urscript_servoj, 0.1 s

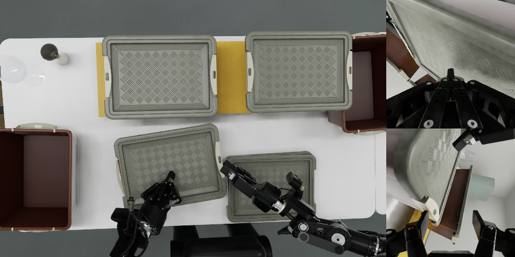R joints 42 -27 2 96 -42 -23 15, 370 25 162, 60 78 -18, -4 25 97, 66. L joints -74 54 34 -123 38 35 6, 343 173 142, 66 -42 -63, -11 78 -62, 0. Camera 523 181 1033, -5 -8 -100, -2 -100 8
servoj([0.7269, -0.4658, 0.0291, 1.6772, -0.7267, -0.4004, 0.2550]) # right
rq_move(63) # right
servoj([-1.2874, 0.9494, 0.5848, -2.1529, 0.6589, 0.6053, 0.1029]) # left
rq_move(255) # left

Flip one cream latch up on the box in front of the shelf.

servoj([0.7304, -0.4535, 0.0295, 1.6774, -0.7280, -0.4010, 0.2543]) # right
rq_move(66) # right
servoj([-1.2883, 0.9513, 0.5883, -2.1543, 0.6487, 0.5982, 0.1170]) # left
